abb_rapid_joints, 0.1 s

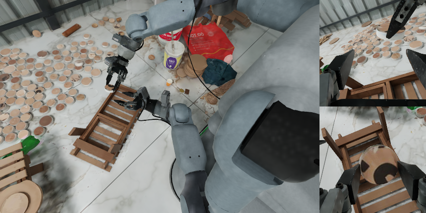R joints 14 85 -78 54 61 -12 -46, 501 214 298, -15 69 -71, 99 11 -10, 49. L joints 81 -74 4 -104 0 13 -61, 429 215 298, 89 43 -18, 34 -86 -37, 70. Camera 84 395 933, 25 -40 -88, -69 -71 13
T_ROB_R: MoveAbsJ [13.8,85.0,-77.5,53.6,61.4,-12.0,-45.6], vmax, fine, tool0;
T_ROB_R: g_MoveTo 48.8;
T_ROB_L: MoveAbsJ [81.0,-74.1,3.9,-103.7,-0.1,13.4,-60.8], vmax, fine, tool0;
T_ROB_L: g_MoveTo 70.5;

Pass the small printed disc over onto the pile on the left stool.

T_ROB_R: MoveAbsJ [13.4,85.6,-77.5,52.8,61.4,-11.9,-45.4], vmax, fine, tool0;
T_ROB_R: g_MoveTo 37.3;
T_ROB_L: MoveAbsJ [80.2,-74.3,4.3,-103.3,0.0,13.6,-60.2], vmax, fine, tool0;
T_ROB_L: g_MoveTo 69.7;
